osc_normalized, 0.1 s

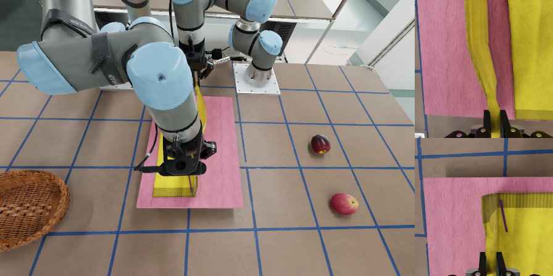R 623 14 250, -1 12 -99, 1 -99 -12, 12. L 299 18 235, 0 9 -100, 0 -100 -9, 11. Camera 812 22 706, -50 6 -87, 2 100 6

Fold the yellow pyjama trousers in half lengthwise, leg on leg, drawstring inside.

[-0.004, -0.099, -0.061, 0.088, 0.001, 0.001, 1.00, -0.002, -0.100, -0.051, 0.065, 0.000, 0.004, 1.00]
